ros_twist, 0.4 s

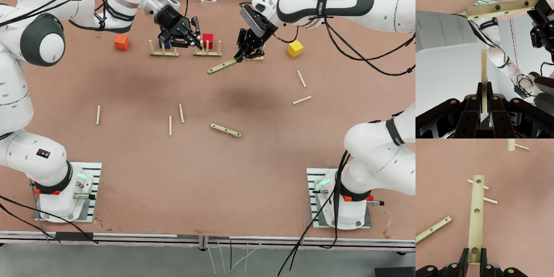R 427 -118 243, -30 54 -78, 87 49 0, 17. L 392 24 346, -66 -75 -12, 72 -66 21, 8. Camera -315 0 1169, 40 -1 -91, 2 -100 2

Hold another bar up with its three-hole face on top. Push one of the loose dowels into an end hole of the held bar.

right_twist: {linear: {x: 0.000, y: 0.000, z: 0.000}, angular: {x: 0.01, y: 0.00, z: 0.01}}
right_gripper: {position: 0.000}
left_twist: {linear: {x: -0.034, y: -0.046, z: -0.023}, angular: {x: 0.00, y: -0.01, z: 0.00}}
left_gripper: {position: 0.000}
